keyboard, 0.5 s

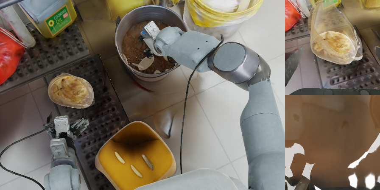R 24 1370 553, -22 94 26, 75 -1 67, 33. L -260 1192 264, -12 55 83, 99 1 14, 101. Camera 1437, 0 97 26, 100 0 0

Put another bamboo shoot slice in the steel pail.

R> d7 r116 s15 i1 q3 j1
